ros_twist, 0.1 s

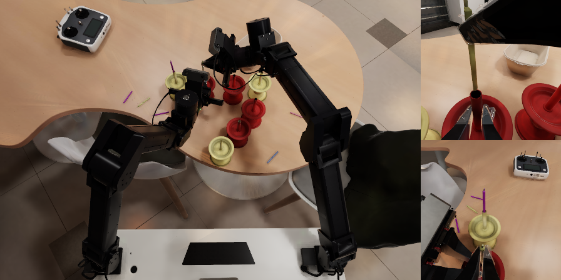R 532 27 178, 15 90 -41, 99 -17 -1, 3. L 526 40 96, 92 -28 -26, -29 -96 0, 10. Camera -43 12 902, 41 1 -91, -1 -100 -1

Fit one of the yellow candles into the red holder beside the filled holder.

right_twist: {linear: {x: 0.002, y: 0.000, z: -0.018}, angular: {x: 0.00, y: 0.00, z: 0.00}}
right_gripper: {position: 0.000}
left_twist: {linear: {x: 0.000, y: 0.000, z: 0.000}, angular: {x: 0.00, y: 0.00, z: 0.00}}
left_gripper: {position: 0.000}
